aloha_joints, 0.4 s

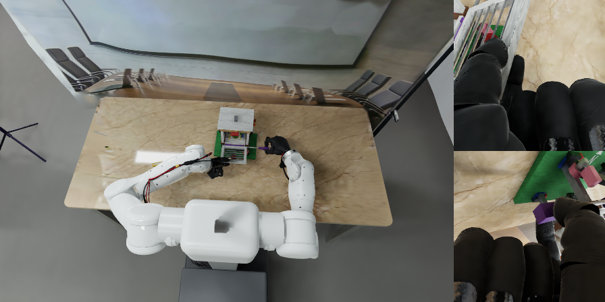R joints -89 -73 92 -89 -51 -23 22, 499 -181 107, 10 86 -50, -99 12 1, 10, tips 14 -134 184, 14 -155 183, -3 -130 114, 11 -124 105, 25 -126 96. L joints 52 -51 -27 -110 -132 20 74, 404 1 136, 64 -74 -21, -30 1 -95, 9, tips -6 147 196, -9 153 183, -25 138 99, -4 131 97, 12 130 94. Camera -166 -34 1308, 47 3 -88, 5 -100 -1
[0.910, -0.887, -0.470, -1.917, -2.307, 0.349, 1.285, 0.08, -0.006, 0.147, 0.196, -0.009, 0.153, 0.183, -0.025, 0.138, 0.099, -0.004, 0.131, 0.097, 0.012, 0.130, 0.094, -1.548, -1.275, 1.607, -1.545, -0.890, -0.402, 0.384, 0.11, 0.014, -0.134, 0.184, 0.014, -0.155, 0.183, -0.003, -0.130, 0.114, 0.011, -0.124, 0.105, 0.025, -0.126, 0.096]

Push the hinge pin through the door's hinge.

[0.910, -0.887, -0.470, -1.917, -2.307, 0.349, 1.285, 0.10, -0.006, 0.146, 0.196, -0.009, 0.153, 0.183, -0.025, 0.138, 0.099, -0.004, 0.131, 0.097, 0.012, 0.130, 0.094, -1.548, -1.294, 1.587, -1.558, -0.908, -0.385, 0.383, 0.00, 0.014, -0.134, 0.184, 0.014, -0.155, 0.183, -0.003, -0.130, 0.114, 0.011, -0.124, 0.105, 0.025, -0.127, 0.096]
